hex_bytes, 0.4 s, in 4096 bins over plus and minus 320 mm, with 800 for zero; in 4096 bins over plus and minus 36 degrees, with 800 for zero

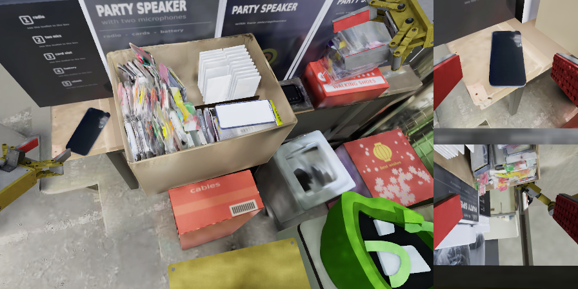R 242 301 345, -85 53 -2, -1 -7 -100, 81. L -353 640 280, 24 56 79, 96 0 -29, 81. Camera 749, 10 90 43, 99 -11 0

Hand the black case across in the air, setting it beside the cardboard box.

done
